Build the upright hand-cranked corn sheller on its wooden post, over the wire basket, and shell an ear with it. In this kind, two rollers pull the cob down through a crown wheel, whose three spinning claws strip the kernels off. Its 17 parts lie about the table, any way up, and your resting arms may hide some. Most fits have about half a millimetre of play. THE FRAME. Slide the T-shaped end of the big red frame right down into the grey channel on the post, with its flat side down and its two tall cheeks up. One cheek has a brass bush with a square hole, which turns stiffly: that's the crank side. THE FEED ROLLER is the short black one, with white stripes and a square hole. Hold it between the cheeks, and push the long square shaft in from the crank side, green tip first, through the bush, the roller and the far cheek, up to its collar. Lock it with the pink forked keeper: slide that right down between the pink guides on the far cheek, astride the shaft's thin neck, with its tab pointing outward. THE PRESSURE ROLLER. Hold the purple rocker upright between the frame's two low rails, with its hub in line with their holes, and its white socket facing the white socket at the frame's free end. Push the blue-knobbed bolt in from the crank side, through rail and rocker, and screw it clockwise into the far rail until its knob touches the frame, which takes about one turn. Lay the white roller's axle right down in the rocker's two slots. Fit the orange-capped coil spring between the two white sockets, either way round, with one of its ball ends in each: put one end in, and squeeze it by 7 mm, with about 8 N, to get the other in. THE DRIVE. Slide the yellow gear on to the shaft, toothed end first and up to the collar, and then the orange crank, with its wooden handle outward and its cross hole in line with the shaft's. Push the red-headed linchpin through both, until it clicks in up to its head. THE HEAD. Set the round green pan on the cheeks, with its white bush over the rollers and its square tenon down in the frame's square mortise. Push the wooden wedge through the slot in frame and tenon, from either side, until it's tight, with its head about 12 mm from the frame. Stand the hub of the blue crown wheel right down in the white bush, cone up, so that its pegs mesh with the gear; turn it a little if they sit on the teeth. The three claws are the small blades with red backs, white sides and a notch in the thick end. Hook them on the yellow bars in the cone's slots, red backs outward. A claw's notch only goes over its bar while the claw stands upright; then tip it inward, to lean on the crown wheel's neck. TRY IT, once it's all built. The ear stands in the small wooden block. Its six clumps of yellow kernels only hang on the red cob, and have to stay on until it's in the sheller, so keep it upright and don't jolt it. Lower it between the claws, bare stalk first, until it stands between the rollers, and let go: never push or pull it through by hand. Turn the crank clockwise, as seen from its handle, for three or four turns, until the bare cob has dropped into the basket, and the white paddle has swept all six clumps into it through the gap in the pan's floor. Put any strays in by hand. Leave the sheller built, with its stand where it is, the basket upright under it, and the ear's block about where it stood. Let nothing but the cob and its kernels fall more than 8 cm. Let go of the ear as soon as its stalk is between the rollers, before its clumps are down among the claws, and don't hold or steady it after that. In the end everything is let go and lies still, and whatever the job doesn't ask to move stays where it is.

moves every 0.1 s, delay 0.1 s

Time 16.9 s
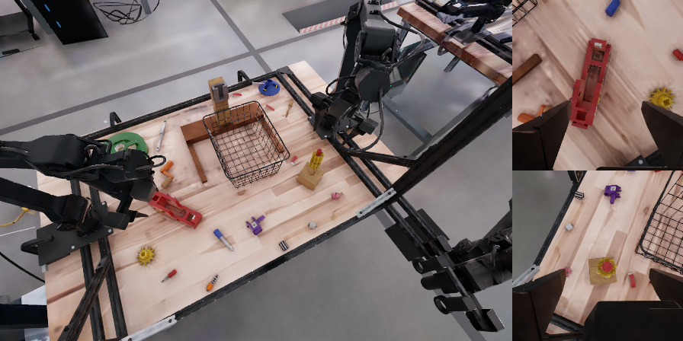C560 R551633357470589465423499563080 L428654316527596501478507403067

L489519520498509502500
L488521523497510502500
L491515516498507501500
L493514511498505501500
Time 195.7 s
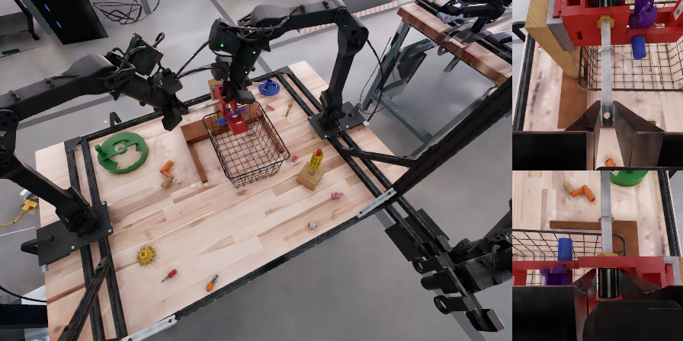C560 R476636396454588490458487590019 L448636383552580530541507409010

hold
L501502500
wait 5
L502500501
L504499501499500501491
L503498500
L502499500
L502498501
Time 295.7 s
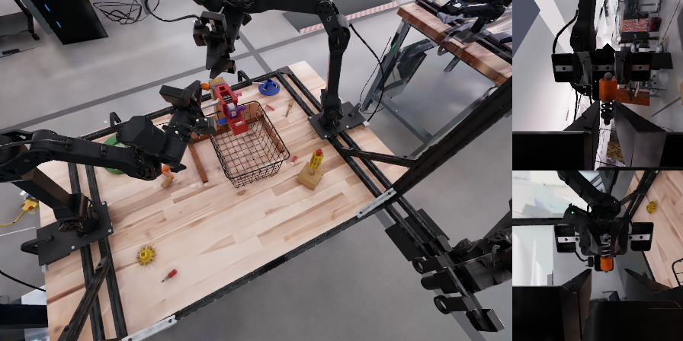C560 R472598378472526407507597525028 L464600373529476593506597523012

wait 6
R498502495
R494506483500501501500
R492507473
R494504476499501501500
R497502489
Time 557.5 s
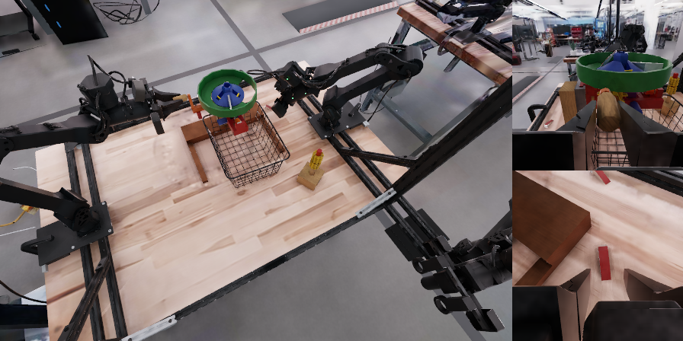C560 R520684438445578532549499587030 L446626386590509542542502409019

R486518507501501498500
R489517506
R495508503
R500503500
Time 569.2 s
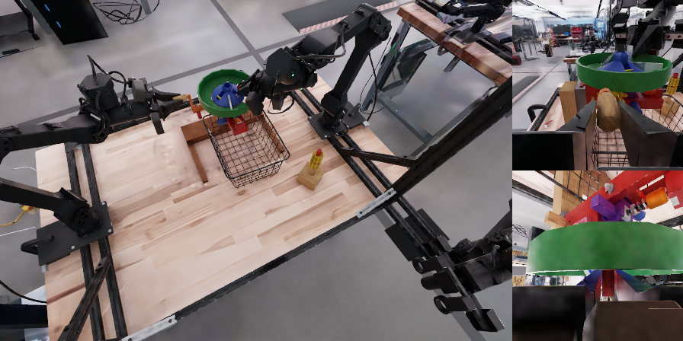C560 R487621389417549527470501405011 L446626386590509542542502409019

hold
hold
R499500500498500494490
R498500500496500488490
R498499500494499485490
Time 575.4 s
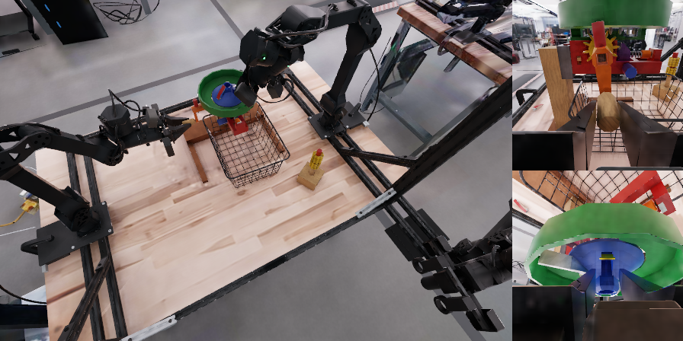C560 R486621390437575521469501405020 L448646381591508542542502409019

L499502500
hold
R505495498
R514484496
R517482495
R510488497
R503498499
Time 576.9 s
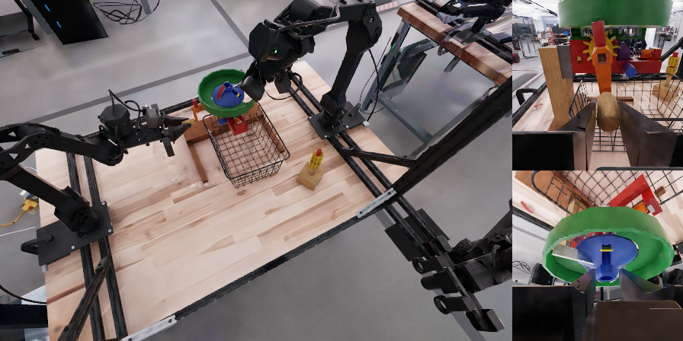C560 R491615389438575521467499406020 L448647381590509542542502409019

R495489527475523506500
R495484534470528508500
R497481538466531510500
R499478539465531511500
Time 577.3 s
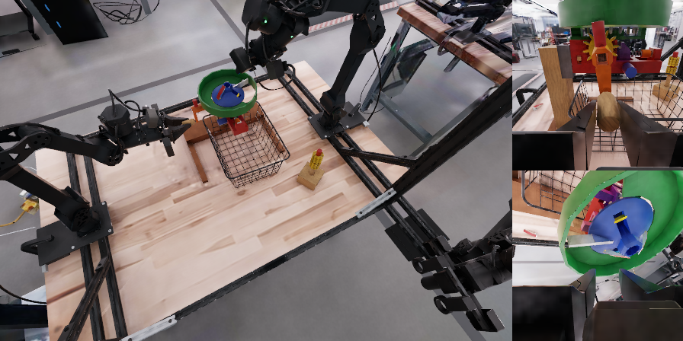C560 R488610401437576516440465428020 L448647381590509542542502409019

R501478538466530511500
R503477535469528512500
R504479528474523511500
R505483521480517509500
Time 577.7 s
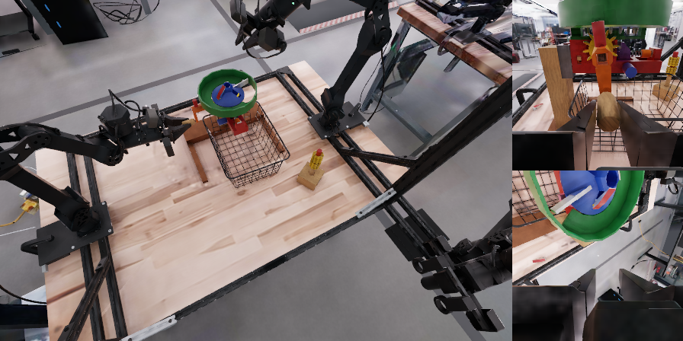C560 R488602416431572511428434481020 L448647381590509542542502409019

R504489513488511506500
R502495504495504502500
hold
hold
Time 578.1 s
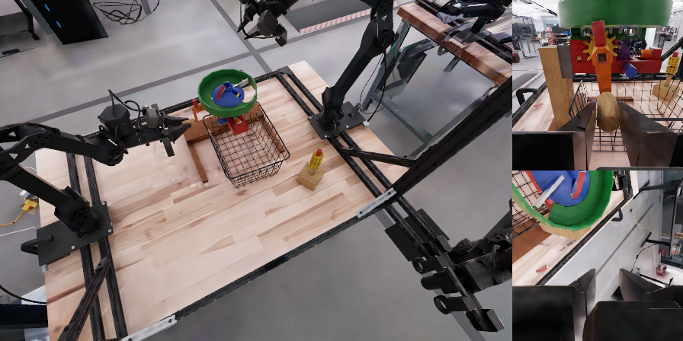C560 R489598420428569510431428501020 L448647381590509542542502409019

hold
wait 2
R495506503498502500500
R482522510493506497500
R468546522485513494500
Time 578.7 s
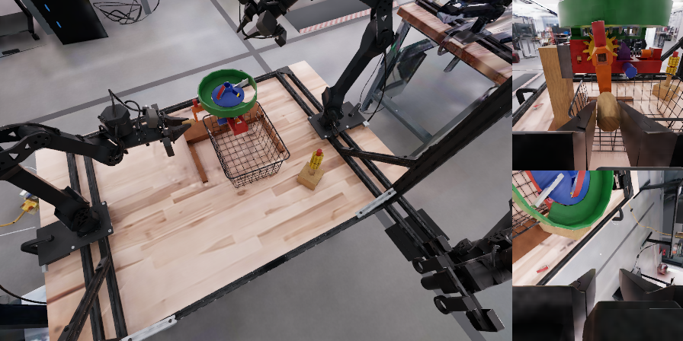C560 R489599421428569510431428501020 L448647381590509542542502409019

R461570535477520491500
R462589547471526490500
R473603556468531490500
R489609558466534491500
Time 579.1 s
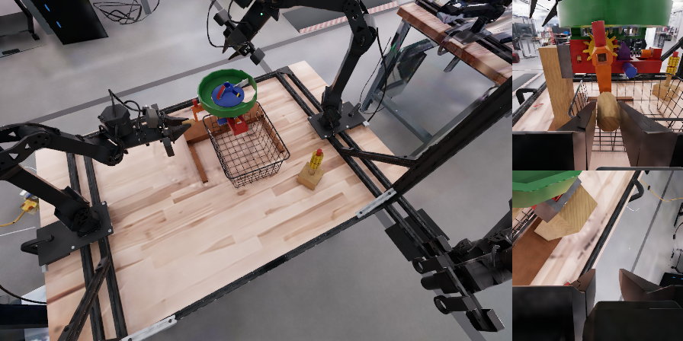C560 R474629437441580506430445546020 L448647381590509542542502409019

R505607555466535492500
R519599547467533493500
R527582536471529495500
R526562523478523496500
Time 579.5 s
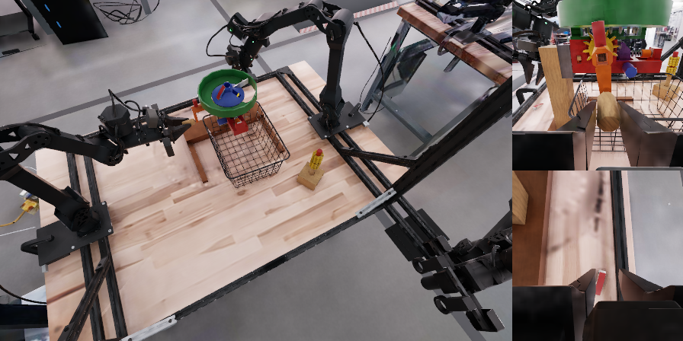C560 R477666456450587496457479588020 L448647381590509542542502409019

R517536511487514498500
R507514504495506499500
R501502500
hold
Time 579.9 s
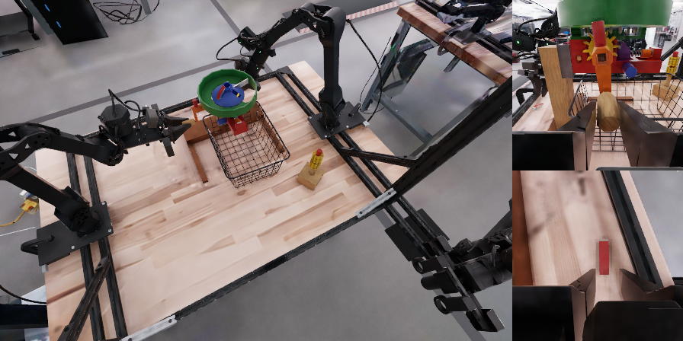C560 R484683461452587489478500597020 L448647381590509542542502409019

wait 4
R498502499500502502500
R497505499500504503500
R497507498499505503500
R498506499499505503500
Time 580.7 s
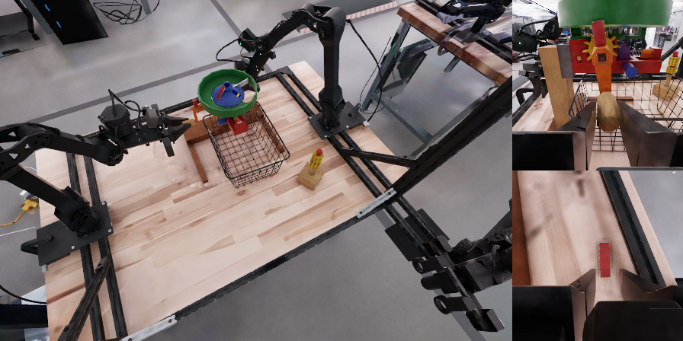C560 R483684461449586490481500598020 L448647381590509542542502409019

R498505499500504503500
R498504499500503502500
R498504499
R499504499500502501500
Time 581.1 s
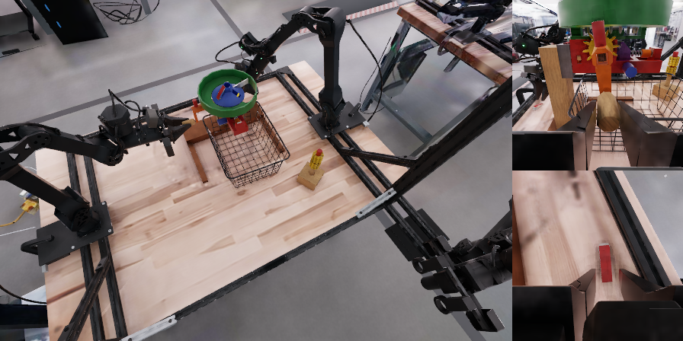C560 R482686460446584493485499599020 L448647381590509542542502409019

R498505499
R498504499500502501500
R498504500499503502500
R499503500
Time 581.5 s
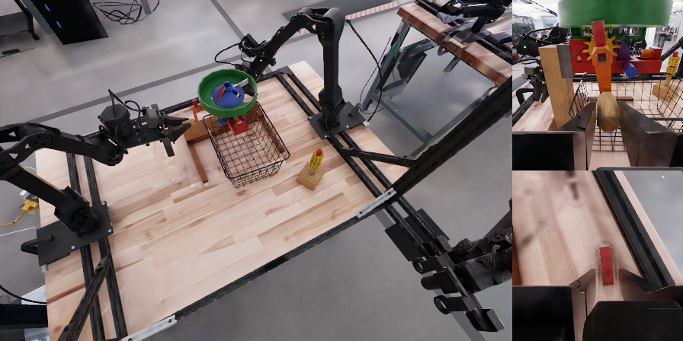C560 R482687460445583494488499599020 L448647381590509542542502409019

R499503500
R498504499
R497505500
R498505500
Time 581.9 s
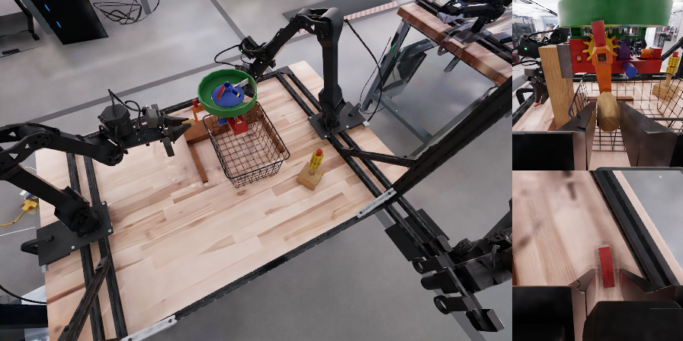C560 R481689460444583495490499599020 L448647381590509542542502409019

R498503499
hold
hold
hold
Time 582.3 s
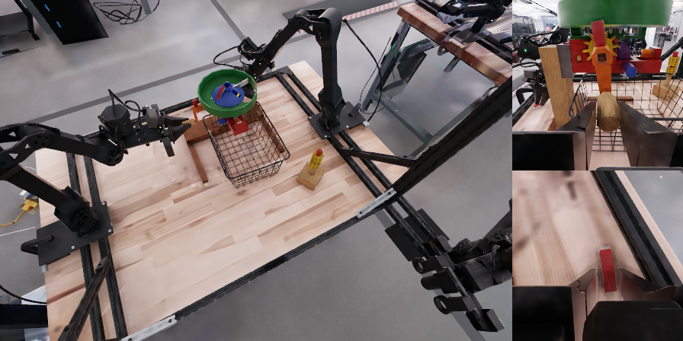C560 R480690460444583495489499599020 L448647381590509542542502409019

hold
hold
R501501500500500499480
R500500501500500500480
R500500500500500500490
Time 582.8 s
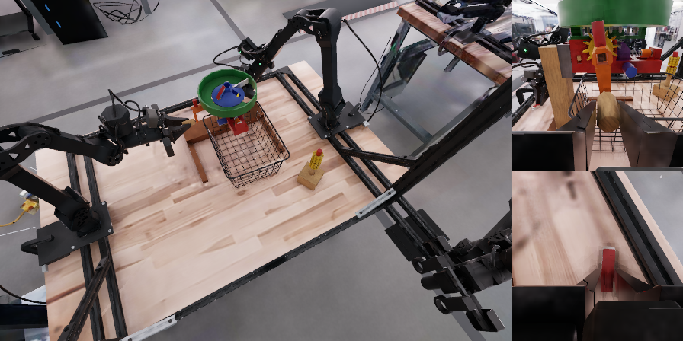C560 R480690460444583495489499599011 L448647381590509542542502409019

R500500500500500500490
R501501499500500500490
hold
hold
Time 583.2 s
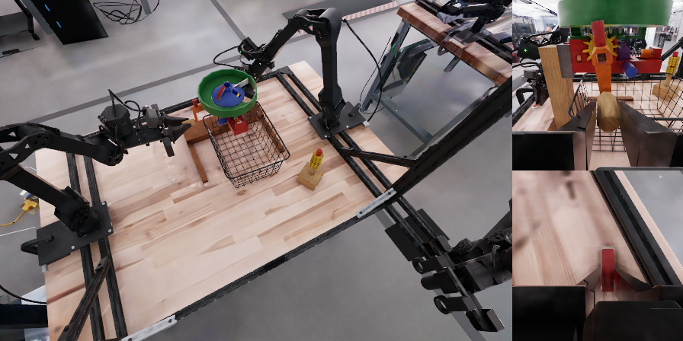C560 R480690460444583495490499599011 L448647381590509542542502409019

hold
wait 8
R500492500
R500478500
R500473500
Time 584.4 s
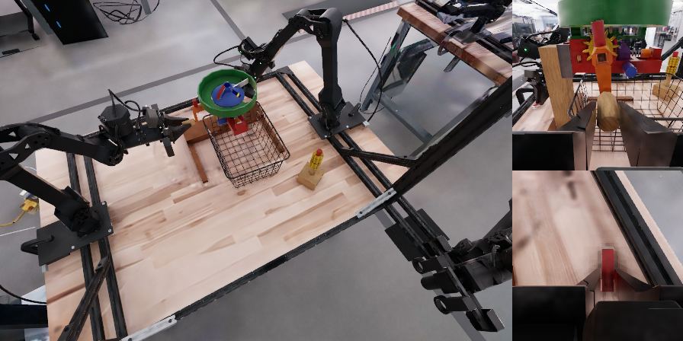C560 R480688460444583495490499599011 L448647381590509542542501409019

R499484501
R500495502
R500498502
R499499501
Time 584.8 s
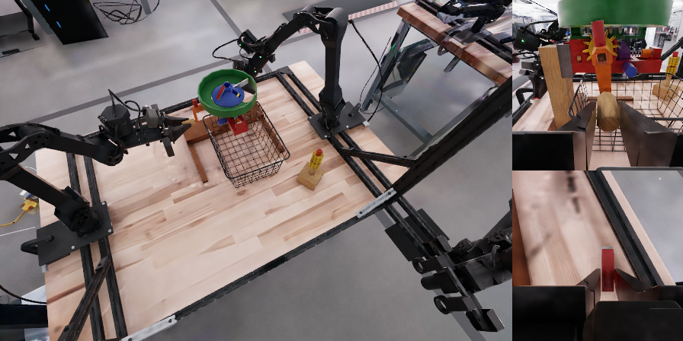C560 R480683460444583495489499599011 L448647381590509542542501409019

hold
R499498501
hold
R497495503502499500490
R492483511506498501490
R487466520512497501490
R484450528517496502490
R484436531521495502490
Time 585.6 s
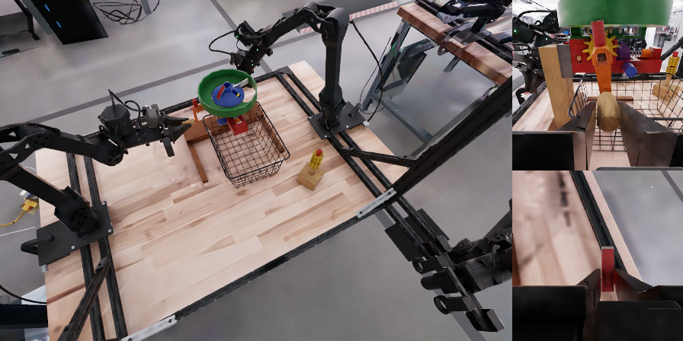C560 R476674465443582502486489598011 L448647381590509542542501409019

R488425532523496501490
R494419528524496500490
R501418524524496500490
R506423518522497499490
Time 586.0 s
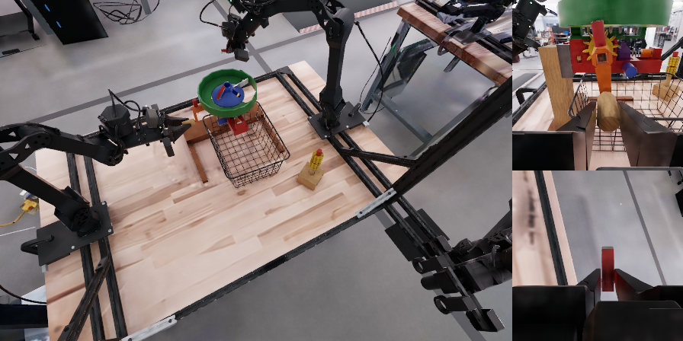C560 R471644478440577523480458589011 L448647381590509542542501409019

R510432512518498499490
R511448507514499499490
R508469504509500499490
R503488501503500500490
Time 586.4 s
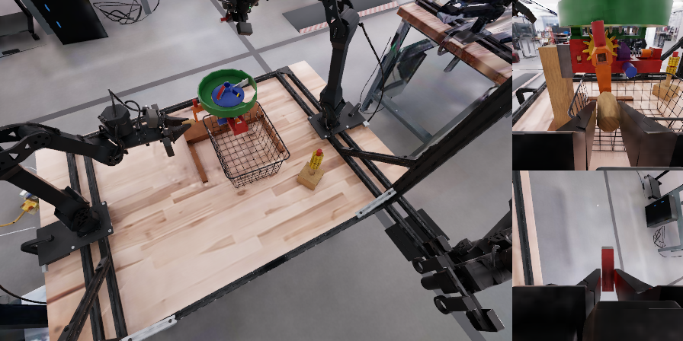C560 R474620483440570537476439576011 L448647381590509542542501409019

R501498501
hold
hold
hold
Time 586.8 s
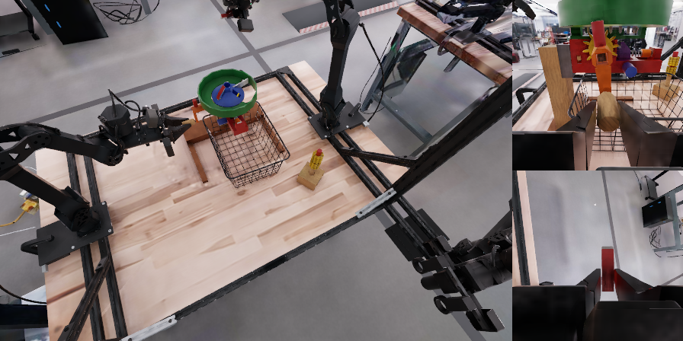C560 R474618483440570539476438575011 L448647381590509542542501409019

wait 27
R499500497501499499490
R496500489504496497490
R491499478509491494490
R487499465513486491490
R486498455516482489490
R487498447520479487490
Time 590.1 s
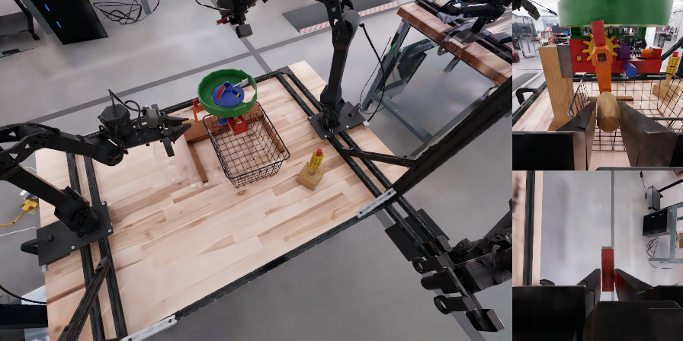C560 R470618472440570538460432562011 L448647381590509542542501409019

R489496440524476486490
R494494435527474485490
R498493431529472485490
R503492430530471485490
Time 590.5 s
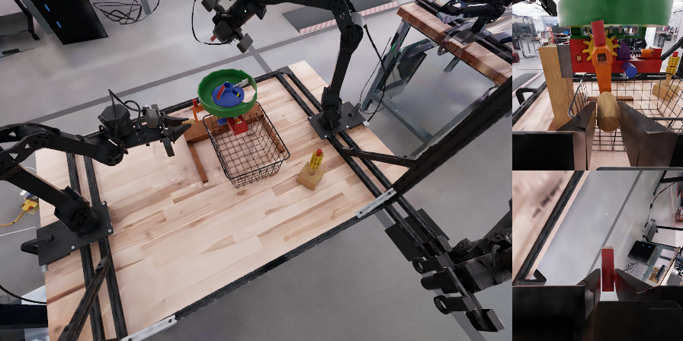C560 R467616447439569540432429518011 L448647381590509542542501409019

R508489431532471487490
R513488432533471488490
R518487436533472490490
R522486441533473491490
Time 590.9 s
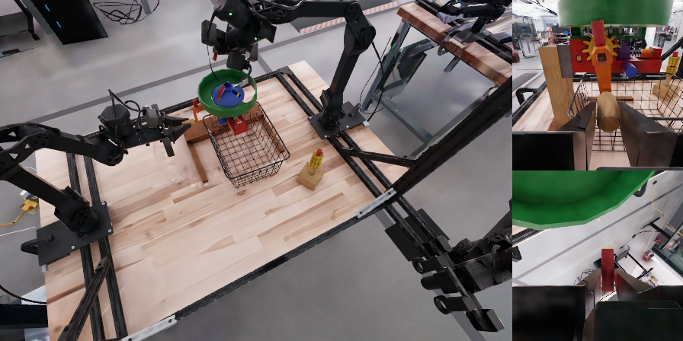C560 R471612419433561542426447458011 L448647381590509542542501409019

R524486447532475493490
R525486453529478495490
R524487461526481496490
R522488468523484497490
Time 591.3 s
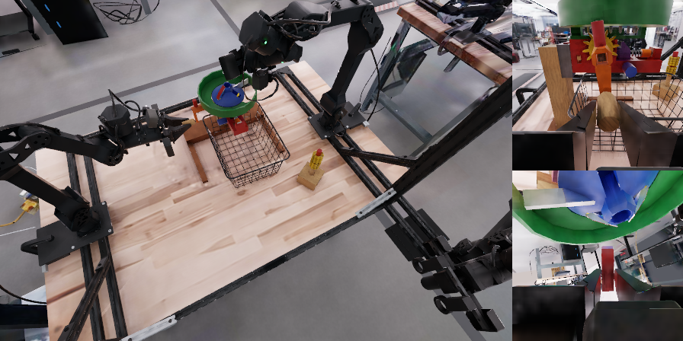C560 R480606398423550540445479419011 L448647381590509542542501409019

R519490475519487498490
R515492483514491500490
R509495491508495500490
R504498497503498500490
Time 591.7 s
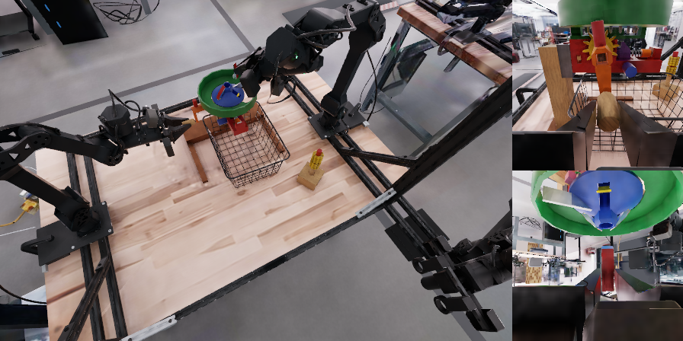C560 R487602389417542537460501408011 L448647381590509542542501409019

hold
hold
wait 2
R499508500
R498527499
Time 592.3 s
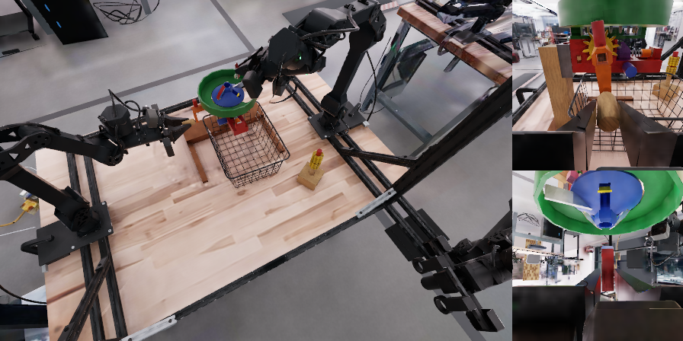C560 R488602388417541537461502408011 L448647381590509542542501409019

R498542500
R499538500
R500518500
R501504500
